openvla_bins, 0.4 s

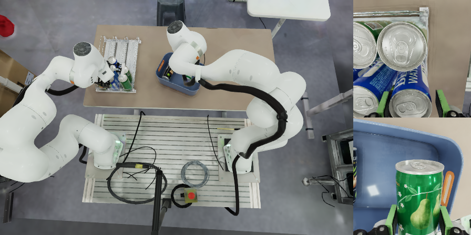R 70 -269 1133, 23 29 93, 94 18 -29, 53. L -372 -212 1132, 0 17 99, -3 98 -17, 59. Camera 1155, 0 -29 -96

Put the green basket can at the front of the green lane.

113 125 129 146 106 98 41 130 114 92 125 128 128 217
